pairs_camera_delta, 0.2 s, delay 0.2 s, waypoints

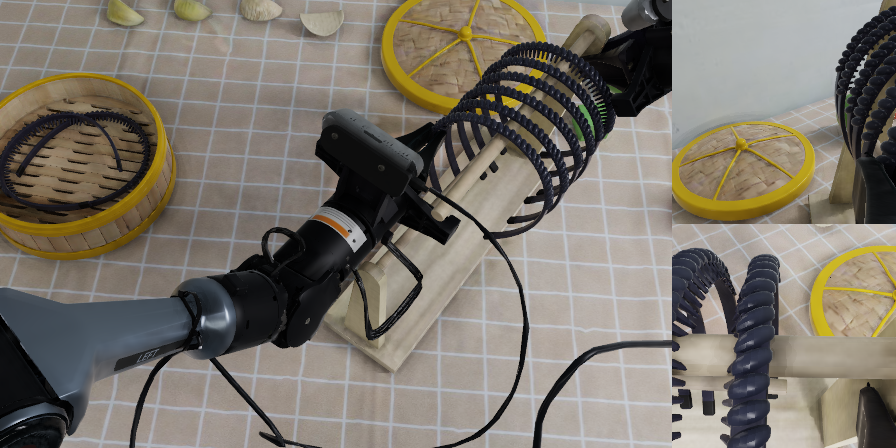R 250 -159 741, -61 -11 78, 61 -69 38, 11. L 87 -79 706, 61 -64 48, 79 57 -24, 5. Camera 753, 0 -50 -86

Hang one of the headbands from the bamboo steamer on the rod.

R: position x=+0 y=+0 z=+0 rotation rx=+0.1 ry=+0.0 rz=+0.0 grip=-5 | L: position x=+0 y=+0 z=+0 rotation rx=+0.2 ry=-0.2 rz=+0.8 grip=-5
